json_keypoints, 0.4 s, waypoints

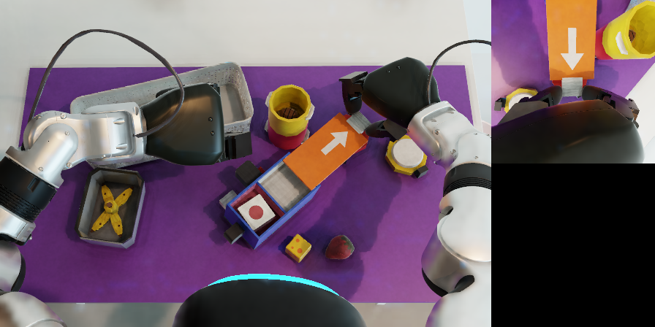R 406 -114 66, -4 33 -94, 68 70 22, 24, tips -30 68 135, -29 99 126, -56 41 57. L 315 92 162, 39 -2 -92, -2 -100 1, 50, tips 6 53 133, 7 112 136, 44 42 57. Camera 13 6 855, 37 4 -93, 8 -100 -1
{"right": {"points": [410.4, -154.5, 179.4, 391.0, -129.9, 61.4, 421.0, -98.8, 71.3], "thumb": [-30.3, 67.5, 134.7], "index": [-28.8, 98.9, 126.5], "middle": [-56.4, 40.5, 56.8]}, "left": {"points": [268.9, 94.4, 272.5, 314.8, 56.9, 162.4, 316.0, 127.2, 161.4], "thumb": [6.1, 53.3, 133.3], "index": [6.8, 112.3, 136.5], "middle": [43.5, 42.3, 57.2]}}

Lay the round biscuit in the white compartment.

{"right": {"points": [410.6, -154.5, 179.1, 398.8, -122.0, 63.8, 412.3, -107.8, 68.2], "thumb": [-30.2, 68.0, 134.6], "index": [-29.2, 100.1, 126.8]}, "left": {"points": [348.5, 132.4, 262.3, 399.4, 107.2, 149.0, 357.3, 176.4, 143.8], "thumb": [6.6, 51.6, 133.4], "index": [7.0, 113.8, 136.6], "middle": [43.5, 42.3, 57.1]}}
